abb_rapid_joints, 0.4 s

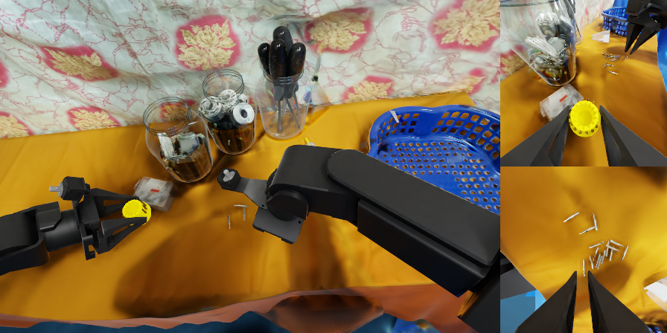R joints -60 19 80 -68 -59 24 66, 487 -31 40, 5 21 -98, 96 -28 -1, 16. L joints 23 -39 -29 75 38 -42 -18, 483 221 60, 53 -70 -47, -79 -61 0, 45. Camera 309 -53 488, 54 14 -83, 11 -99 -10
T_ROB_R: MoveAbsJ [-59.8,18.7,80.4,-67.8,-59.1,23.9,65.8], vmax, fine, tool0;
T_ROB_R: g_MoveTo 16.2;
T_ROB_L: MoveAbsJ [22.7,-39.5,-28.6,74.9,38.4,-41.6,-18.0], vmax, fine, tool0;
T_ROB_L: g_MoveTo 45.1;

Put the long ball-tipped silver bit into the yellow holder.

T_ROB_R: MoveAbsJ [-59.6,18.1,81.1,-65.7,-57.9,26.7,63.9], vmax, fine, tool0;
T_ROB_R: g_MoveTo 15.8;
T_ROB_L: MoveAbsJ [22.7,-39.6,-28.7,75.0,38.6,-41.4,-18.0], vmax, fine, tool0;
T_ROB_L: g_MoveTo 33.3;
